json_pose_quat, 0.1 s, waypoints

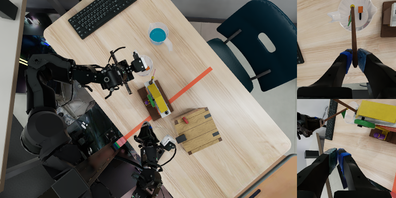R 223 -1 251, 49 74 -46, 16 -59 -79, 0. L 294 205 205, 36 12 -93, -24 -95 -21, 7. Camera 251 21 1074, 4 5 -100, 78 -62 0
{"right": {"position": [0.223, -0.001, 0.251], "rotation": [0.451, -0.852, 0.046, -0.263], "gripper": 0.000}, "left": {"position": [0.294, 0.205, 0.205], "rotation": [0.086, -0.972, 0.136, -0.171], "gripper": 0.007}}

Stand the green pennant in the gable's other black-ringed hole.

{"right": {"position": [0.223, -0.001, 0.250], "rotation": [0.450, -0.852, 0.042, -0.264]}, "left": {"position": [0.297, 0.206, 0.209], "rotation": [0.087, -0.971, 0.138, -0.175], "gripper": 0.000}}
